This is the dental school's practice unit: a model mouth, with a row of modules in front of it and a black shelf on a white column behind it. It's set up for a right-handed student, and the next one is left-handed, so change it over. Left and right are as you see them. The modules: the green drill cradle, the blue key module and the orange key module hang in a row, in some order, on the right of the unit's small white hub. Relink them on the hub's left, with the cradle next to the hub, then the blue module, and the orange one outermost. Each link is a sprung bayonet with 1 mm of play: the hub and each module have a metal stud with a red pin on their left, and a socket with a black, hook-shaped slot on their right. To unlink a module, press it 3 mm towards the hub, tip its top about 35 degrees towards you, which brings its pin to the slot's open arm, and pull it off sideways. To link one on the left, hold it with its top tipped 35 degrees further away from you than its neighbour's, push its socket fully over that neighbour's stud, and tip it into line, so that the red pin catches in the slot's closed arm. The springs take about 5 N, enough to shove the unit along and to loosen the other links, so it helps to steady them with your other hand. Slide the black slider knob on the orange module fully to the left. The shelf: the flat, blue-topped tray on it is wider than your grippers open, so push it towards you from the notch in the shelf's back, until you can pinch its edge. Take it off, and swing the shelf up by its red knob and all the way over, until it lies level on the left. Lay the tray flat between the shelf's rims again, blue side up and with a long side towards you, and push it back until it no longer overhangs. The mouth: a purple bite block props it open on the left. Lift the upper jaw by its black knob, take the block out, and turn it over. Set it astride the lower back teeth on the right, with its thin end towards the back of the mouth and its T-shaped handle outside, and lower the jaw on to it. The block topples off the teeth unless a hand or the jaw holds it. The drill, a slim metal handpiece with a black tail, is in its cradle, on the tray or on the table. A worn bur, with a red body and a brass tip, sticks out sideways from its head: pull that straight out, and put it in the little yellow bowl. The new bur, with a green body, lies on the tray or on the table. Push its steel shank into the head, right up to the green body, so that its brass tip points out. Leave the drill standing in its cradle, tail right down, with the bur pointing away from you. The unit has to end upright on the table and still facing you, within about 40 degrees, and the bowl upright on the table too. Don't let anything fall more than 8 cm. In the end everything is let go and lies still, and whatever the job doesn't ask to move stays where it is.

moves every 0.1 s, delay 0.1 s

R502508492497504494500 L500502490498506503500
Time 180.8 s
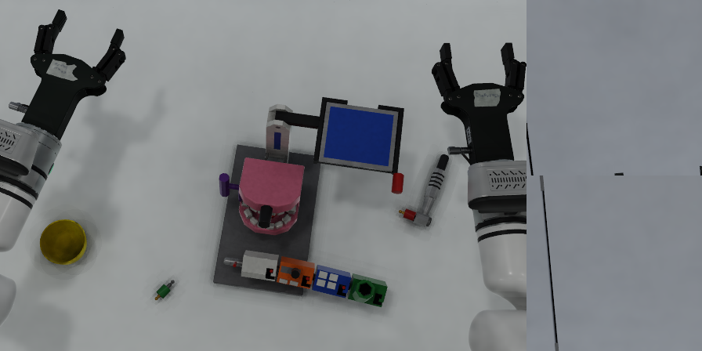C571 R559708363496500600600507504062e577678237 L446709372533502595594504467062e422675250

R504515484493507489500 L501503480495513507500
R504520480491508489500 L496504474495515510500
R506518479491509488500 L495504473496516510500
R506519478490509488500 L497505473495517510500
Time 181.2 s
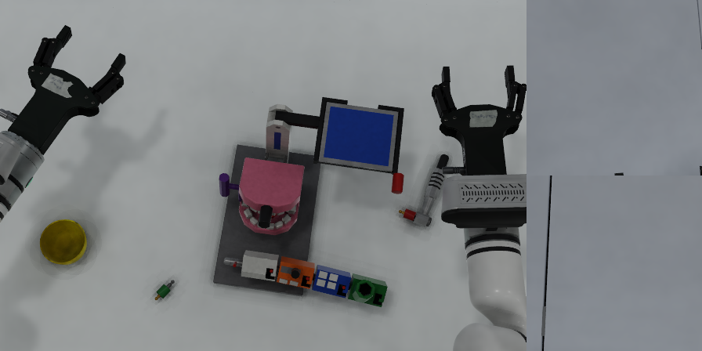C571 R560714357505509599599488496062e571680229 L447710364548511587587508451062e413672248

R505519479490509489500e477503482 L497504473496517510500
R504518477489507488500e493500487 L498503473496517509500
R498516476488504488500 L499504473496517509500
R494512474488501489495 L501503474497517510495
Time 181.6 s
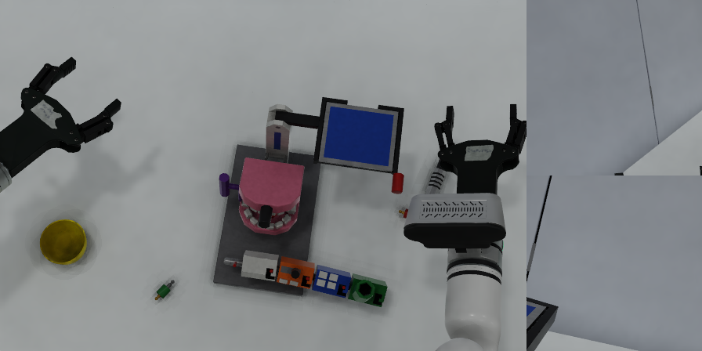C571 R563722348519522596593465490062e563682221 L448712352566524572571513431062e402664249

R491510473487500490495 L502504473497517510495
R486506471487496491494 L504504473497516512495
R480501470487493493500 L505504474497515513500
R488498481493496497500e517497491 L503501484499510508500
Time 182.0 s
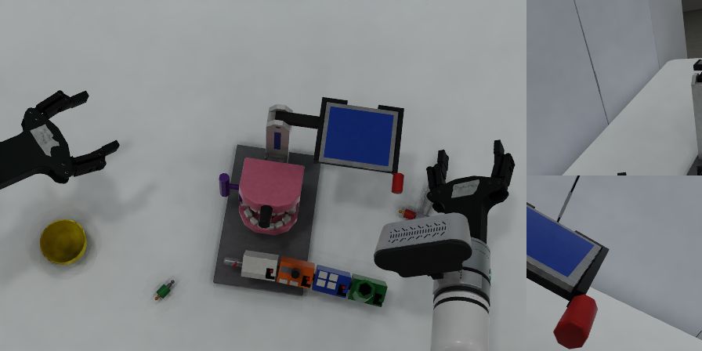C571 R559726336520536591585448502056e562681214 L450714341576538554551518416057e396657252

R486494484494495499500e532495498 L503503486499508508500
R481495478491489495500 L508504481499510510500
R481493482494491498500 L507502484500509509500
R483494481494491499495 L506503484500508510500
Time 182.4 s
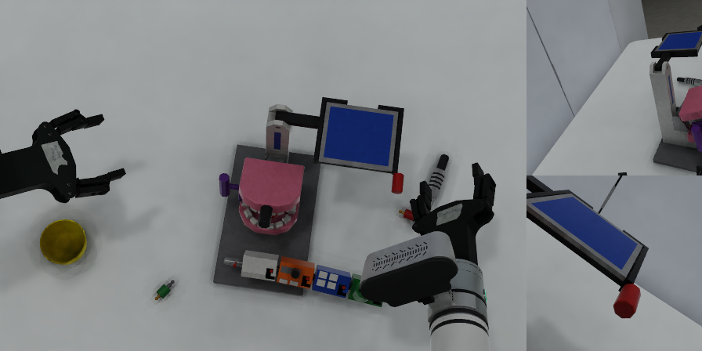C571 R552725328513546588582445516055e571679211 L453715334577548542537521409056e392651252

R478493476492488498495e533491505 L509505481499508512500
R482492480493490498500e530492508 L509502484500508510500
R481492481494489497500 L509503485501507511494
R477492477493488498500 L512504484501507513494
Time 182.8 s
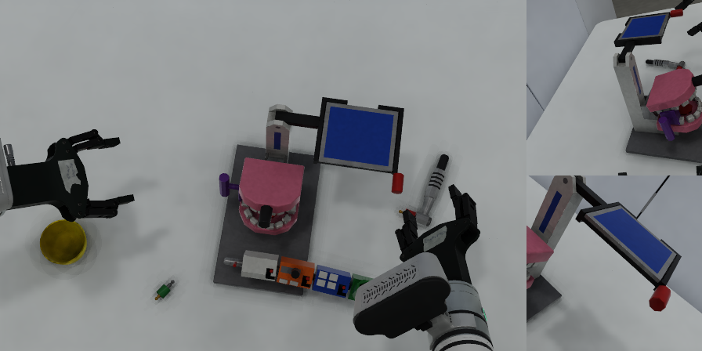C571 R545723319502554584576445534051e581676211 L456717328573560534524524406055e388645253

R481493481494490499500 L512502485501508510500
R480493481494489499500 L512502486501508512500
R477494477493486498500 L514505483501508515500
R483495484496490499500e517493512 L514500487502508510500
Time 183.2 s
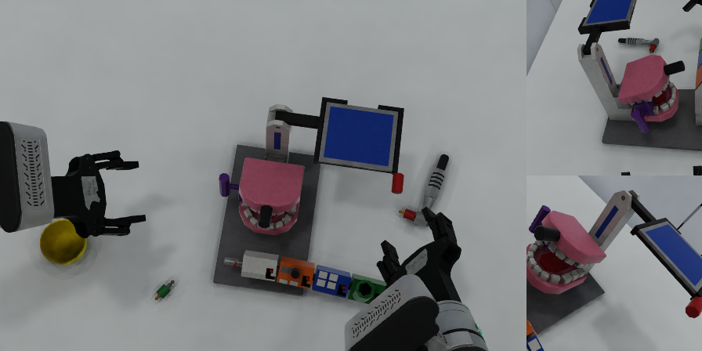C571 R537721310490562578567447551051e588673214 L461720321564572527511525404051e387637257

R485498487496489499495e520490515 L514502487502508510500
R480501483495484499495 L517506482501509514500
R480502485496484500495 L527507477502513512494
R484506489496485500500 L529508481504512509494e521490527
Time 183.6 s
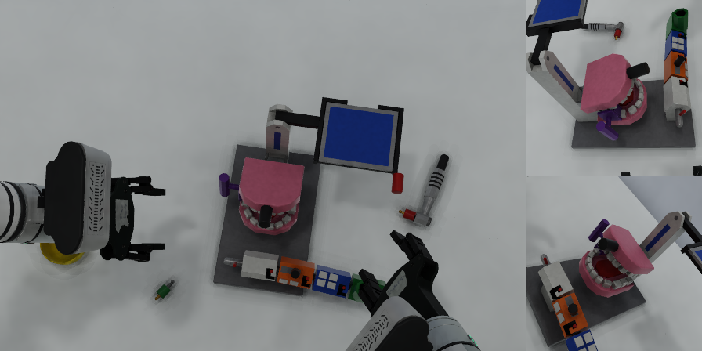C571 R529721303477568570556450566046e595669220 L467722314554582520497526403050e390627265

R487506493497487500500 L525510482503510507500
R491508498499488501500 L529513483505508500500
R491512499499488502500 L530517487507505494500
R494514499498488501500 L528519484506504492500
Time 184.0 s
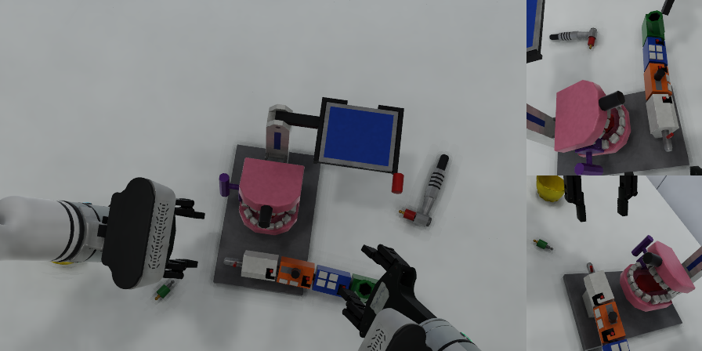C571 R523724300463569561543454578044e603662227 L478727309551584520485532406045e396627273

R497508500499493500500e509488516 L517512488502502495500
R496510502500492500500 L513510491502501495500
R492514501499489502500 L514510496504501494500e497529484
R496515502499490502500 L513511493503500494500e498530482
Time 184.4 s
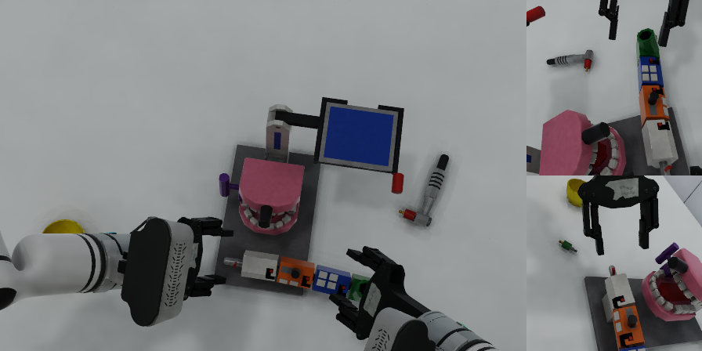C571 R520728299453570555533456584044e607657234 L485732306558578523484539409045e396637270

R498511502500493501500 L510508496501499495500
R498510501500494501500 L505504498
R497509500500494501500 L502502500e500505497
R498508501500494500500 L501500500e499504496
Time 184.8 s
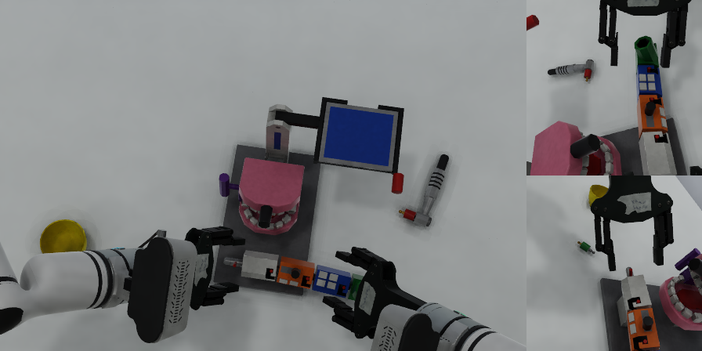C571 R518732300446568549525457587044e608653239 L488735305562574525486542410045e396643266

R498507501500495501500
R498507501500495501500
R498508500500495501500
R499505501500496500500
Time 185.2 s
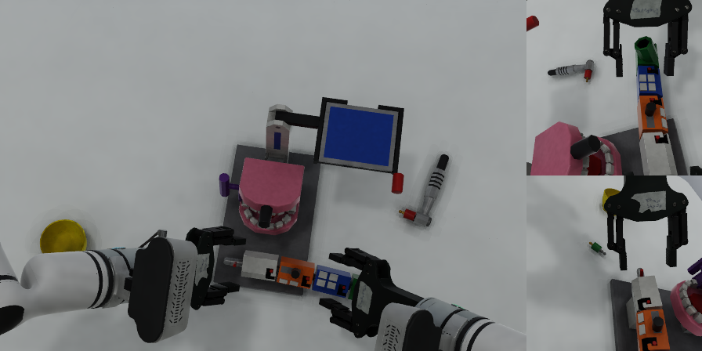C571 R516735300441567544519458589044e608652243 L488735305562574525486542410045e395644265

R501503500
hold
hold
hold
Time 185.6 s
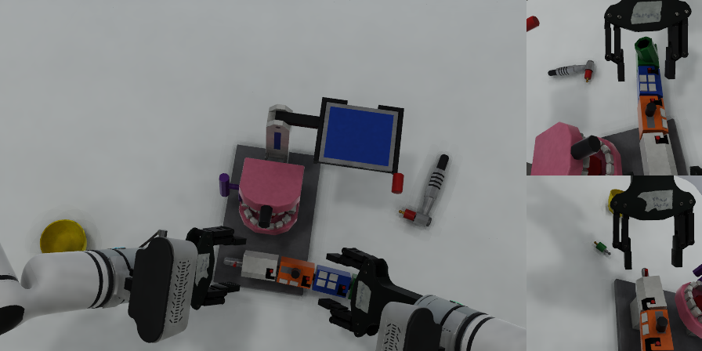C571 R516736300440568543516458589044e607651246 L488735305562574525486542410045e396644265

R493508503500500501500 L505505499
R487514506 L509509499
R486513506500499502500 L509509499
R489510506 L509509501
R492510506 L508509502e508513498
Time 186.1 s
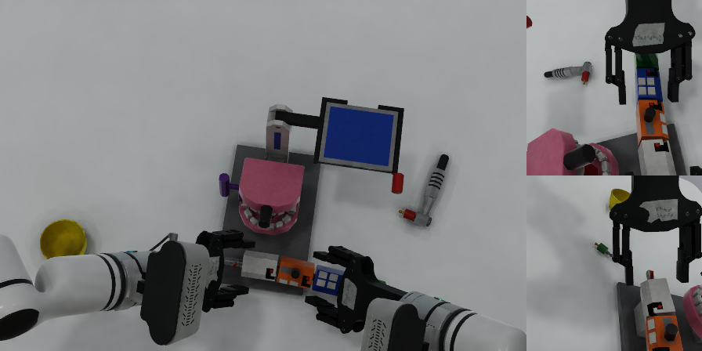C571 R512740302439566543517458589044e604655247 L491738304562574525486542410045e398648265

R492508505 L508508502
R493506504 L506507501
R495503503 L503505501
R497501501500500500460 L503504502
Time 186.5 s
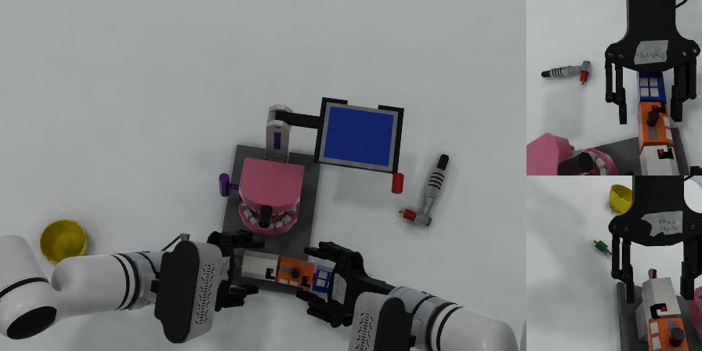C571 R510743304439566543517458589044e601657249 L494741305562574525486542410045e400652265

R499500500500500500460 L505505502
R499500500500500500469 L506505501
R499500500500500500472 L505505501
R499500500500500500472 L503503501
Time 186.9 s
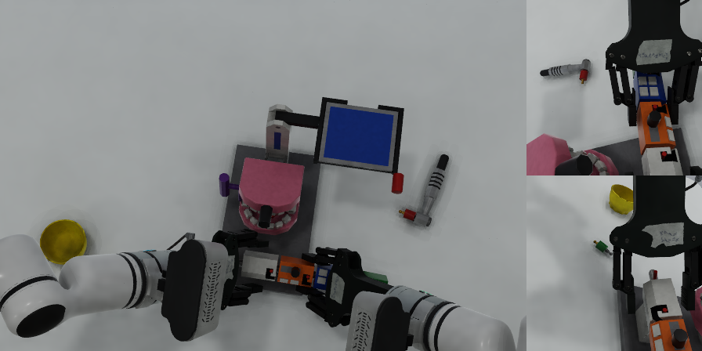C571 R509743304439566543517458589029e601658249 L495743306562574525486542410045e402653265

R500500500500500500472 L502501500500500500460
L501500500500500500460
L500500500501500500469
L500500500501500500472
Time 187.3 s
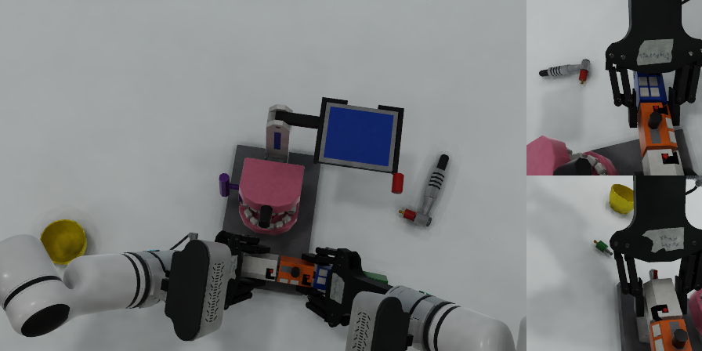C571 R509743304439567543517458589028e601658249 L496743306562574525486542410029e403654266

L500500500500500500472
L500500500500500500472
hold
hold
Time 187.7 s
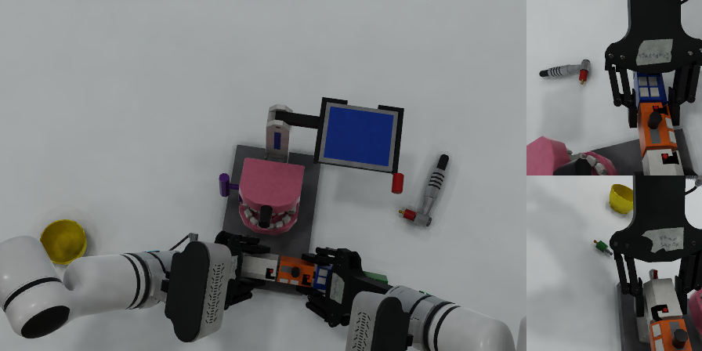C571 R509743304439567543517458589028e601658249 L496743306562574525486542410029e403654265

hold
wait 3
R498499500 L502500500
R497499500500498499490 L503499499
R495498500498497501490 L504498498
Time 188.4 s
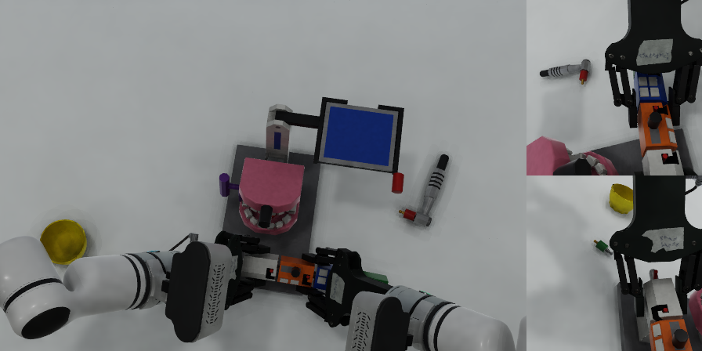C571 R509743304439567542516458589028e601657250 L496743306562574526486542410029e403654265

R492497500497497505490 L506497497500501499490
R492496500500499501490 L506497497
R491494499504502496490 L507497497
R491494499502501500490 L507497497
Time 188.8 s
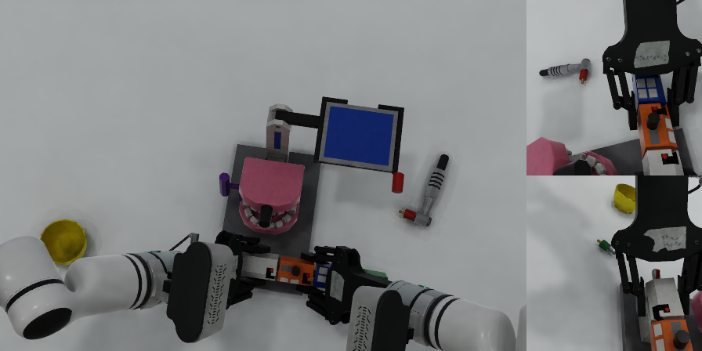C571 R509744304439568541514458590028e600656252 L496743306561575526486543411029e403655265

R491495499497499506490 L507497497
R493496499505498503490 L507497496
R493495499513499499490 L507497497
R493495498516501499490 L506497497
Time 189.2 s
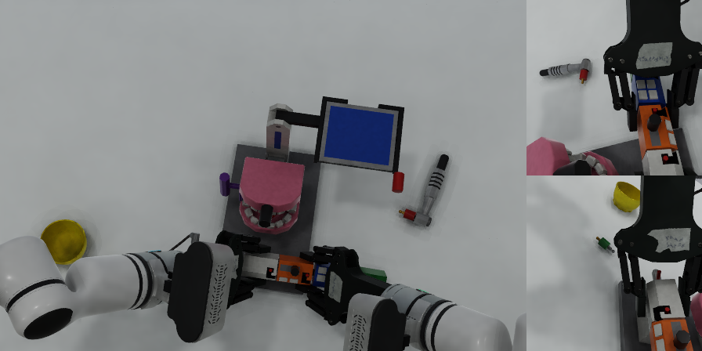C571 R509744305440566545513453587028e599659247 L496743306561575526486543411029e403655265

R494496499517500499490 L506497497
R495497499517501499490 L504498497
R496498499517501499490 L503498498
R497498499517501499490 L502499498
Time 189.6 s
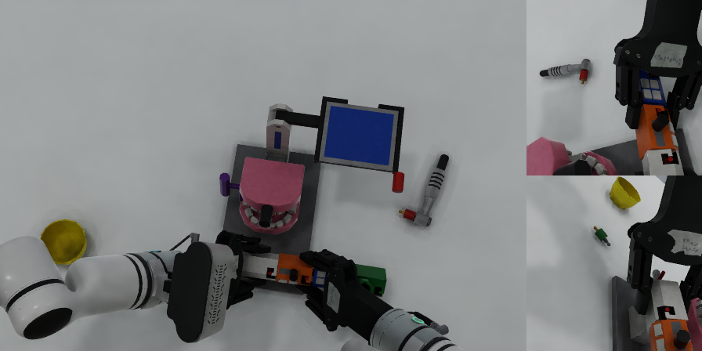C571 R509743305442555561510431572028e592671225 L496743306562575526486543411029e403655265

R498498499517501499490 L502499498
R498499500516501499490 L502499499
R498499500515501499490 L501499499
R500500500509501500490 L500500500500499500490
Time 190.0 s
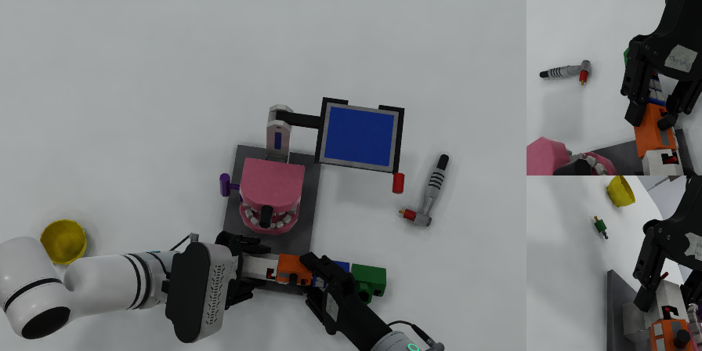C571 R509743305444540572507415552028e576676207 L496743306562574525486543411029e403654265

R502500499 L499500500
R503500499
R504500499
R505500498499500500490
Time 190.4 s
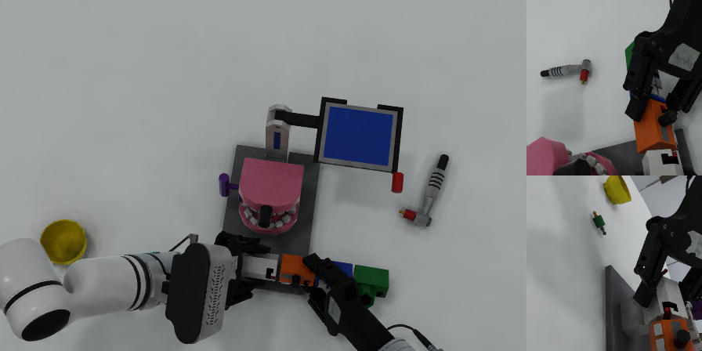C571 R510743305444535575509413548028e571677205 L496743306562574526486543411029e403655264

R506500498
R503500499
hold
hold
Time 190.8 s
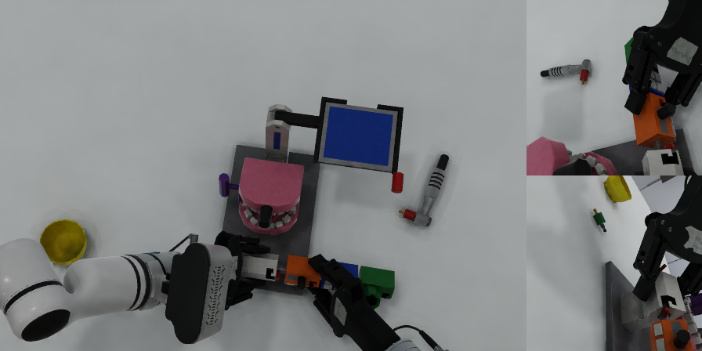C571 R512743305444536575508413548028e572677204 L496743306562574526486543411029e403655264

hold
R506500499
R511500498500500498490
R517499497499500498490
R519499496
R512491493492499502490 L500500500500500500515
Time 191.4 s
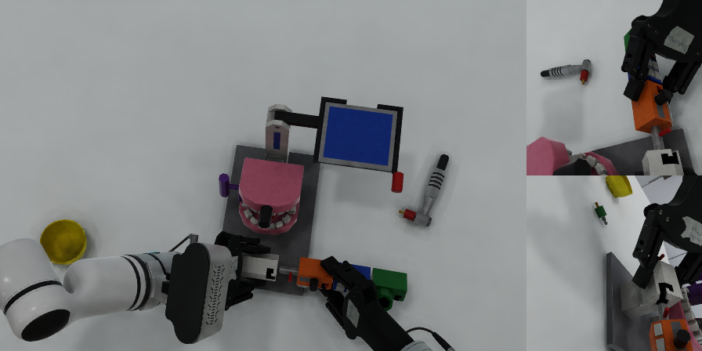C571 R516743304445538574507413549028e577675205 L496743306562574526487543411029e403655264

R504483491485498505490 L500500500500500500515
R498476490485495505490 L500500500501500500513
R497478489484495505490
R495482489484496504490 L493492498
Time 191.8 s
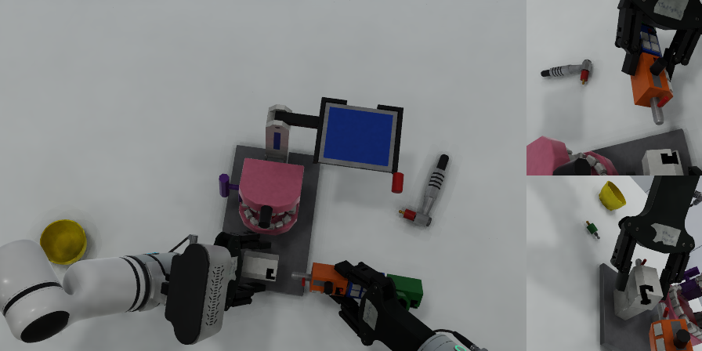C571 R519737300440548564513427567028e596666212 L496743306562574526487543411043e402654264

R492485489484496503490 L486482495
R488491489483497503490 L477482490495500503500
R486495490483497502490 L474486484490500505500
R481501490483498502490 L476491481488500506500
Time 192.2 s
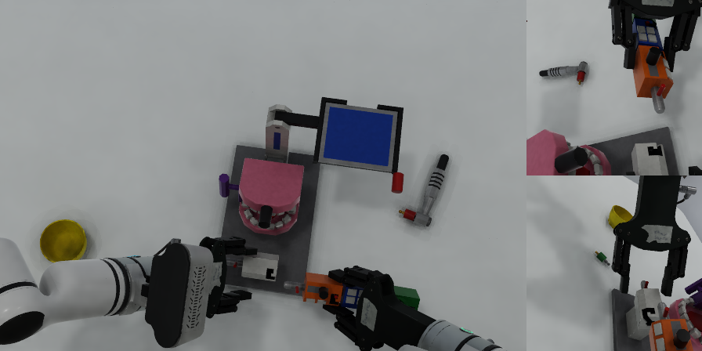C571 R516732296436560548514447584028e608654233 L491737302561576522487537408043e397649264

R478505492484498502490 L477496479486500508500e496477511
R472511492484499502490 L479498479485500508500
R470516494484499500490 L481496481485499508500
R479511495490499500490 L487498490492499505500
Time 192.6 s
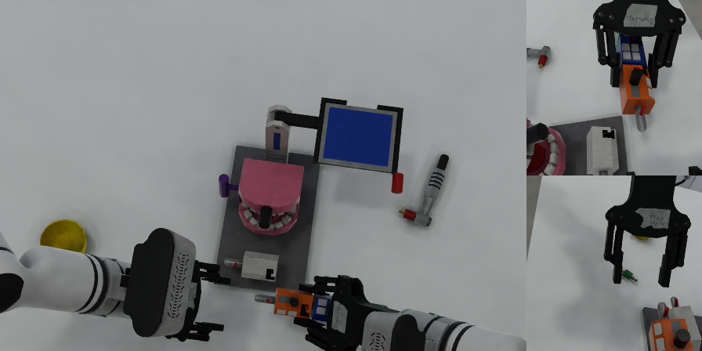C571 R506735292434568532515471594028e605648254 L483736291554584504485514402043e395640268

R480512497491499500490 L490498494494500504500
R475518495487500500490 L488499489492499505500
R474514496489499500490 L489499492493499505500
R478514496491499499490 L494499498497500503500
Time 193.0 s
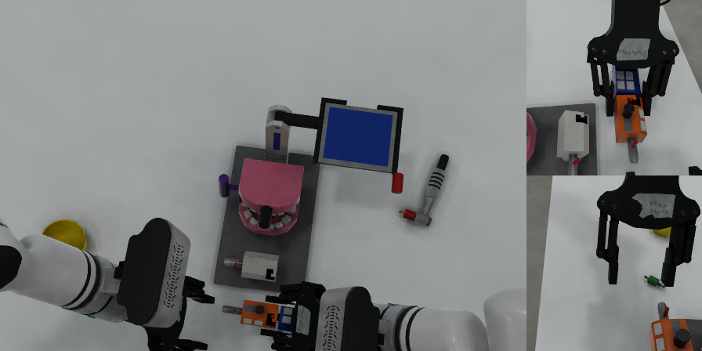C571 R497741289434573520515487598028e594647267 L479735286549587494486501401043e396636270

R481515496491500499490 L497500502
R482513496493500500490 L499500503
R486511498494500500490 L498501502
R492507499496500500490 L498501502
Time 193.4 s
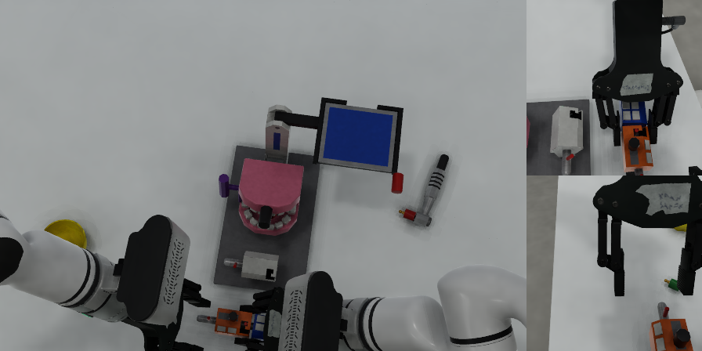C571 R490746287435575511514498599028e584647275 L478735286548588492486499401043e397636271

R496506501 L499500502
R499508501
R499509500
R499508500
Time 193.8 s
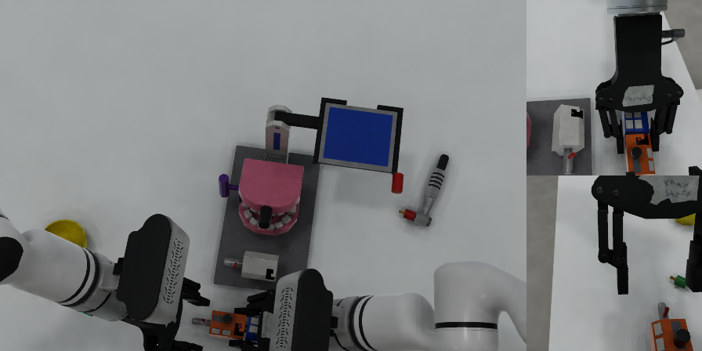C571 R488749287435576509515500599028e581649276 L478735286547588493486499401043e397636271

R499507500
R499506500
R499507500
R499505500
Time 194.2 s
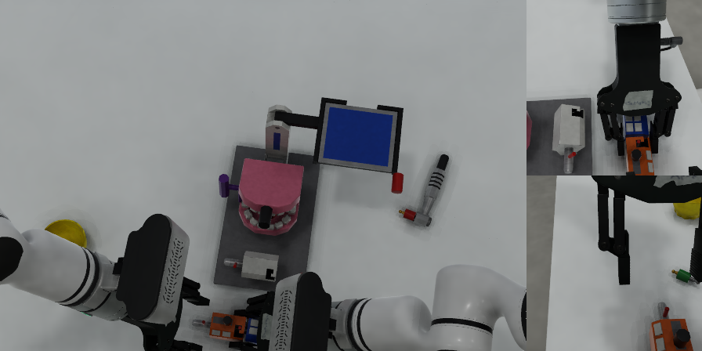C571 R488752287435576510515500599028e580651275 L477735286547588493486499401043e397636271

R499502500
hold
hold
hold
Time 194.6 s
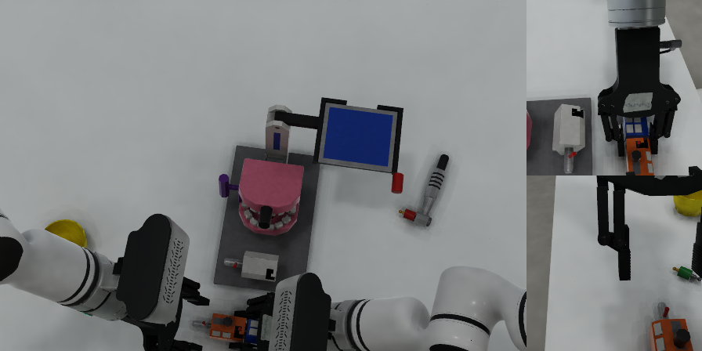C571 R488753287435576509515500599028e580652274 L477735286547588493486499401043e397636271

hold
hold
hold
hold
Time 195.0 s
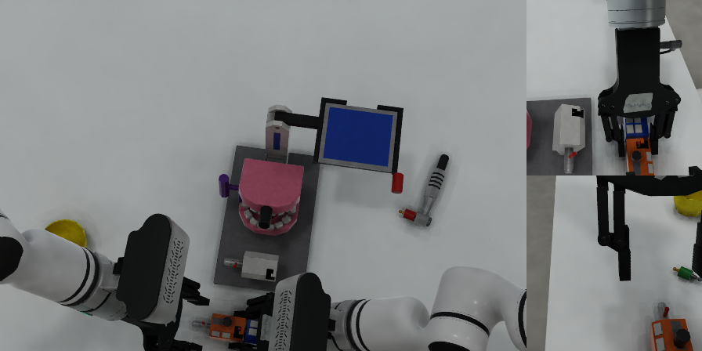C571 R488753287435576509515501599028e580652274 L477735286547588493486499401043e397636271

hold
hold
hold
hold
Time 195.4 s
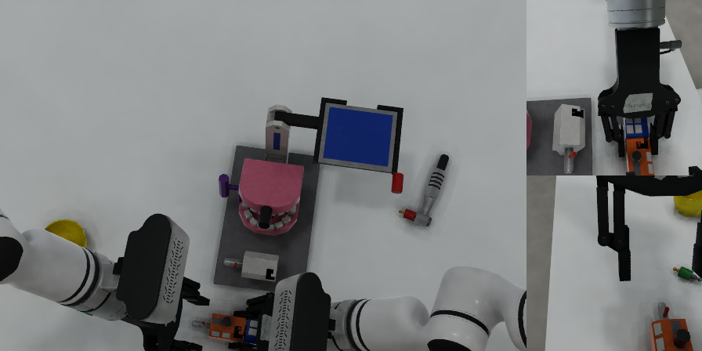C571 R488753287435576509515501599028e580652274 L477735286547588493486499401043e397636271

hold
hold
hold
hold
